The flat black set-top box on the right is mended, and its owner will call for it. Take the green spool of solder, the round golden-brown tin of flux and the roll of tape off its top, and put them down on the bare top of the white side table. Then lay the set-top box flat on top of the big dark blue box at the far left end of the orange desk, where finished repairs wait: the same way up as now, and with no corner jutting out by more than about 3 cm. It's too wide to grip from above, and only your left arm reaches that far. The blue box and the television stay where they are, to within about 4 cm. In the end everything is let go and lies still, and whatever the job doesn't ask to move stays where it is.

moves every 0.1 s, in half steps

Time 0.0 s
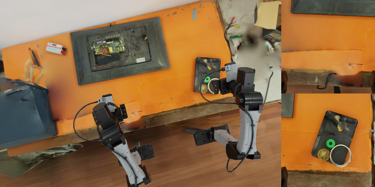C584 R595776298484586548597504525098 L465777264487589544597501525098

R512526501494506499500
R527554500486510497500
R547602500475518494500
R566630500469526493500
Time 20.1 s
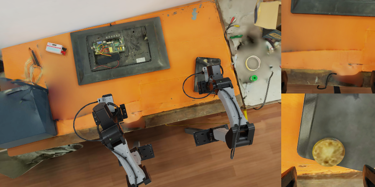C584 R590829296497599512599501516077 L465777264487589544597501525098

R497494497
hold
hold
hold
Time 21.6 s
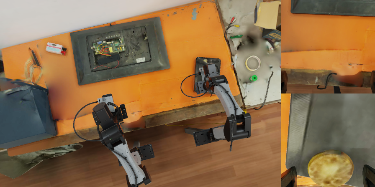C584 R590840296498600503599501517077 L465777264487589544597501525098

R500514498
R501514496494500499500
R501514494494500499500
R501512494494500499500
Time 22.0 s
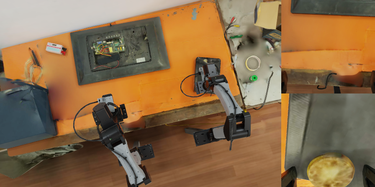C584 R590841296499600502599501517077 L465777264487589544597501525098

R501506496
R500502498498500500460
R500500500498500500460
R500500500498500500460
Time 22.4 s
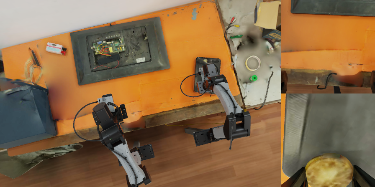C584 R590842296499600502599501517052 L465777264487589544597501525098

R498500500498500502460
R498500500498500502460
R498500500498500502460
hold
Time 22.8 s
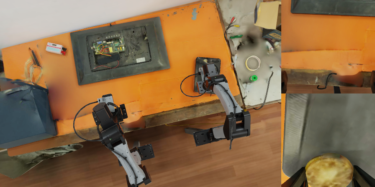C584 R590842296499600501599501517052 L465777264487589544597501525098

hold
hold
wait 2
R498476500
R500450500
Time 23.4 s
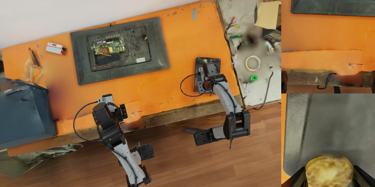C584 R590841295499600500599501517052 L465777264487589544597501525098

R539438499502514500490
R578434499504528499490
R629452492505546497490
R654464490505554495490
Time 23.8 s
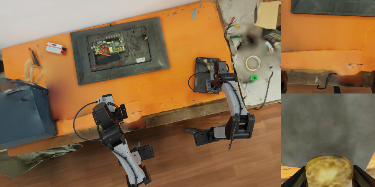C584 R602836295497600498600503500052 L465777264487589544597501525098

R661476493507556495490
R661482493507554495490
R662484498508554494490
R662488502506554493490
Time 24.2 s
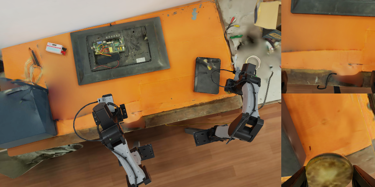C584 R629835294497600500594503466052 L465777264487589544597501525098

R662494500503554495490
R664496498501554494490
R663498496501556494490
R659500495501558494490
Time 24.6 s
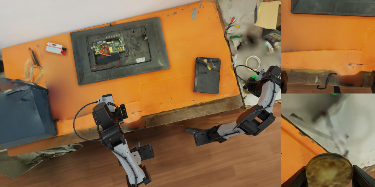C584 R656837295497600501580503440052 L465777264487589544597501525098

R612530493499542494490
R571558494499528494490
R530564496499514494490
R516558502502508492490
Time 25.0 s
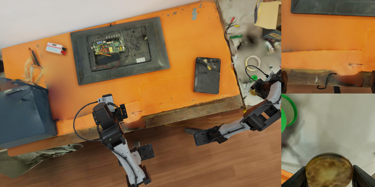C584 R667846293496600500571503429053 L465777264487589544597501525098

R516540502502506492490
R520528504504506491490
R518514504502506490490
R514508501502506492490
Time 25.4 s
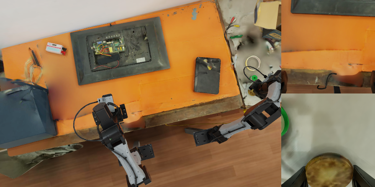C584 R667851294497600501570503429053 L465777264487589544597501525098

R513500499501506494490
R511500496499504494490
R509500496499504494490
R507500495499504494490
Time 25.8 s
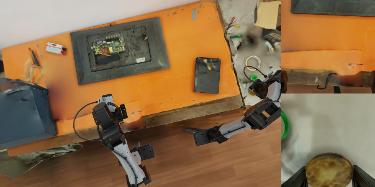C584 R668851295498600502570503429053 L465777264487589544597501525098

R508498494499504496523
R505498495499504496523
R505498495499502496520
R503498495
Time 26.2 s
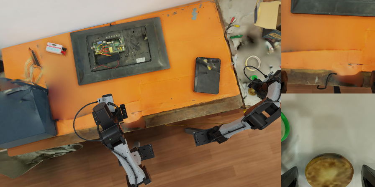C584 R668851295498600502569503428073 L465777264487589544597501525098

R503498495
R503498495
R503498495
R501498496
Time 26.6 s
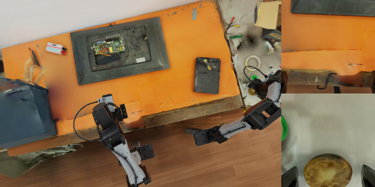C584 R668851295499600502569502428073 L465777264487589544597501525098

hold
hold
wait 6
R498474500
R496450501
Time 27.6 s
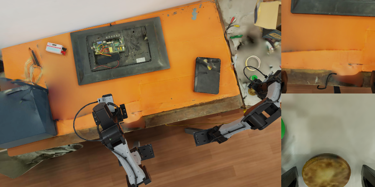C584 R668851294499600501569501428073 L465777264487589544597501525098

R488402509
R487358522
R457356556510506490500
R417382576511510488500
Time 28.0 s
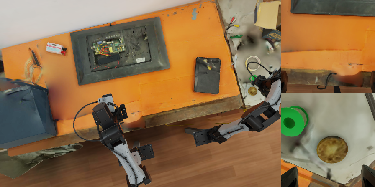C584 R665835298502600503568501427073 L465777264487589544597501525098

R380430588509514490500
R376462595510520492500
R385472601513526487505
R395470603516530483506
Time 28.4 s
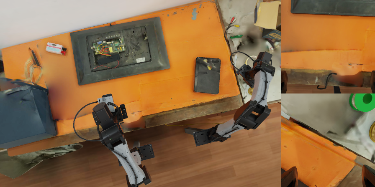C584 R643831312506600504566499425077 L465777264487589544597501525098

R399468612520532482509
R401468621523532481506
R411482611518530484508
R421494597514528485505
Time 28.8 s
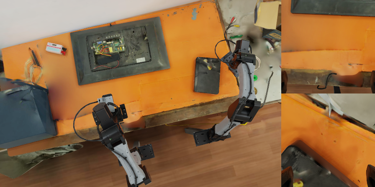C584 R624827329514598512559501420086 L465777264487589544597501525098

R442496573509524488513
R461492555509522490511
R484490533506516493506
R498494520503512495500
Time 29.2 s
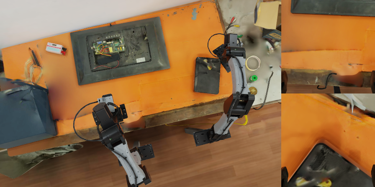C584 R617826336518597514552502415097 L465777264487589544597501525098

R503496513501506494500
R503498513
R503498515
R501498515
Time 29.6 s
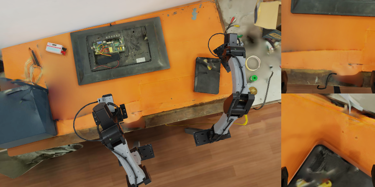C584 R617826336520597513550502414097 L465777264487589544597501525098

R499498512
R499500506
R499498504
hold
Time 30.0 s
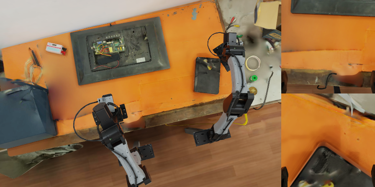C584 R617826337521597514551501414097 L465777264487589544597501525098

hold
hold
hold
R500518500497500505500 L516508493503508507500
R500532500496502509500 L532514487505516513500
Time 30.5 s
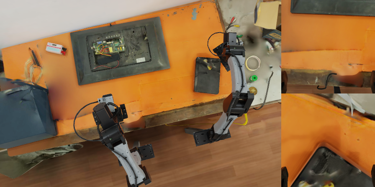C584 R617827337521597513551501414097 L466779264488589543597502524098

R498560498490502516500 L568528472510534529500
R497578497488504524500 L590530463519548543500
R497586495488504528500 L595530462523554550500
R498586491488504528500 L579524469525550551500
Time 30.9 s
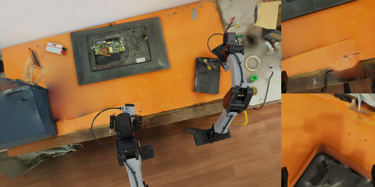C584 R617837337514599507549499413097 L485786255488584553598517495098

R495572493490502526500 L559520483524540547500
R491560496493500523500 L550520489521532544500
R487548495495500521500 L543518491520524539500
R484542490496500520500 L537516490521520535500
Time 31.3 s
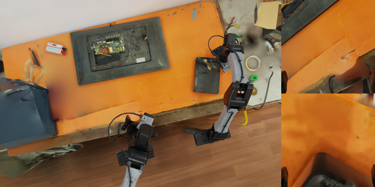C584 R617845337506600503548499412097 L498792251488577563587538470098

R479530483496500516500 L532512487522514532500
R474522480497500512500 L530512486522512530500
R466514470498498508500 L534514485522514530500
R461506463500500508500 L533520481522514530500
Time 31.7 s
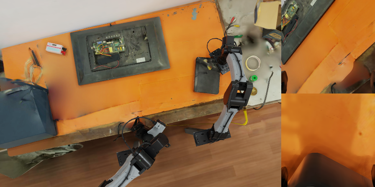C584 R615850335503600500548498412097 L508795248491570570575551459098

R452494458503498507500 L538524478523518534500
R447486453505498507500 L544528477522520538500
R438486447503498507500 L561534473527528545500
R436486440502500509500 L575538470530536548500
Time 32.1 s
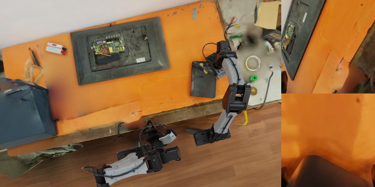C584 R609851328504600500549498413098 L523803241496563577550568447098

R432486437502500509500 L590546465535550553500
R433486434502500509500 L600550465537558554500
R433486434502502509500 L596560473538560550500
R433486434502502509500 L591564478536562547500
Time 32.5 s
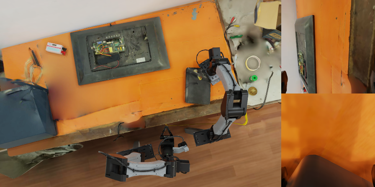C584 R600851318504600500551498414098 L538816233505553585507584447098

R433488434502502509500 L575580486540542530500
R433488432503502507500 L566588488542524512500
R434490430502502509500 L550596495544510498500
R434490430502504509500 L535592500540504485500
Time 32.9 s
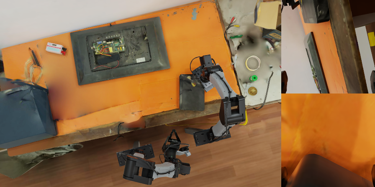C584 R590850309504600501552498415098 L546835230510540591484591462098

R436490430502504509500 L524572503534500475500
R436490430502504509500 L520556504531500470500
R436492430500504508500 L518534504525500473500
R436492428500504508500 L512522503522502476500
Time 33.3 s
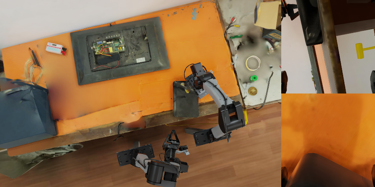C584 R580850299504600502554499416098 L548848231512529595489595472098

R438494429498504508500 L505502503516502483500
R441494427498506508500 L503492503513502489500
R441494425498506508500 L499484504512502492500
R441494425498506508500 L497486503511502496500
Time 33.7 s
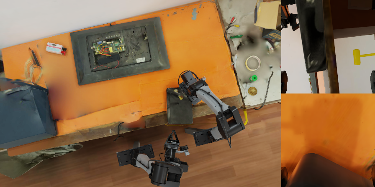C584 R571850290504600502555500416098 L549849230514527595496596473098

R443494426498506508500 L495486503512502501500
R445494426498506508500 L493486505512502503500
R454494432496508507500 L493488505509502504500
R460494440496508507500 L493492503507502506500
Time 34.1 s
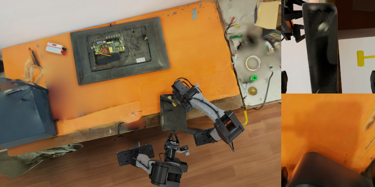C584 R562849281503600503556501417098 L549848231515523596497597477098

R472496453496508507500 L493496503505500505500
R481498459496508507500
R491498467494506507500
R496498474495506505500
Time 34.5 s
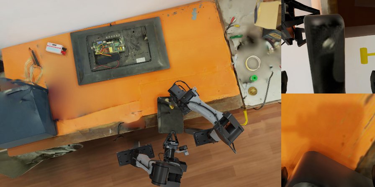C584 R558849277503600504554502416098 L548847231514522597495598479098

R499498477495504505500 L504500499
R501498480495502505500 L504500499
R501498480495502505500 L504502499
R500498482495502505500
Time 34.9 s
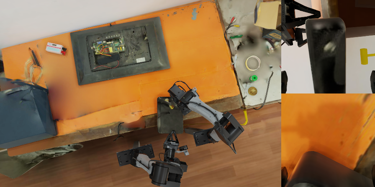C584 R558849277503600504553502415098 L548847231514522597495598479098

R502498482495500505500
R501498486
R501498488
R501500494
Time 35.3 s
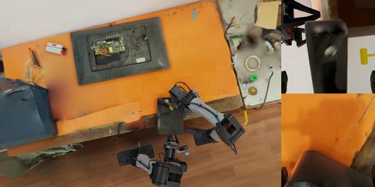C584 R558849275501600503552502415098 L548847231514521597495598479098

R503500497
R503500497
R503500497
R503500497
R503500497
R502500498
hold
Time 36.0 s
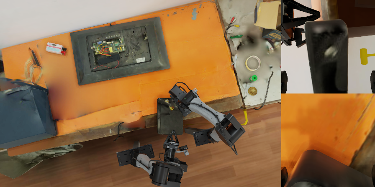C584 R558849275500600502553502415098 L548847231514521597495598479098

hold
hold
hold
R505476503 L488498516498494500500
R509450506 L478496534498486500500
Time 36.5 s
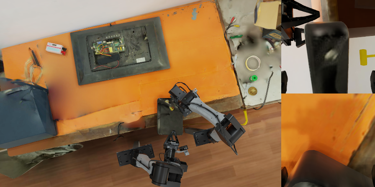C584 R559848274501600501554500416098 L548848232514522597496598479098

R522406519502504500500 L469496544500480500500
R530370538503510503500 L469492546500480500500
R565368558506532501500 L484492527500488500500
R598384565502552498500 L491492512
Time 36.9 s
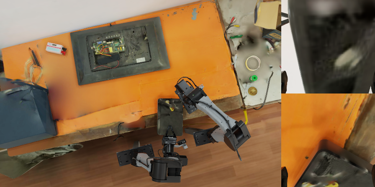C584 R564830280498600502546503411098 L544848238504522597497598478098

R625408565499566496500 L499492504
R631418565497570495500 L500492502
R617424563501564496500 L500476502500500498472
R605428561500560498500 L500462502500500498472
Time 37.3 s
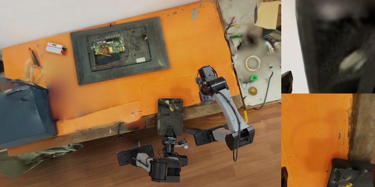C584 R585817290500600501513501401098 L544846238504522597499598478078

R581448549500548498500 L497450503500500500460
R566464544499540496500 L493450503501500506473
R539484527498526498500 L491462504502500509460
R521492523501516496500 L491476504502500509460
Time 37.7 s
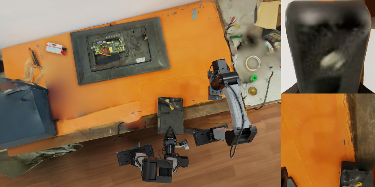C584 R594811294500600500497500400098 L544841238505523597500597477038

R512498519503510497500 L495486503501498506463
R511498523505510497500 L495492503501498506463
R511498525505510497500 L495492503501500506463
R510498527507510497500 L495492503503500507490
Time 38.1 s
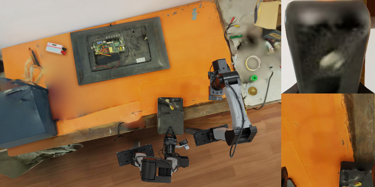C584 R594810294500600499495499400098 L545840238505523597500597477037

R509500523507508497500 L495494503
R507500516505504497500 L495494503
R505500513 L495494503
R504500511 L496496501
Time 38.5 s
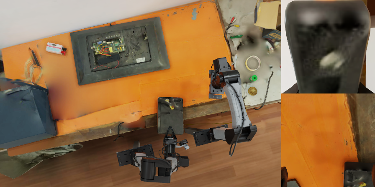C584 R595810295501600500492500400098 L544840238504523597499597477037

R503500507 L496496501
R501500504
hold
hold
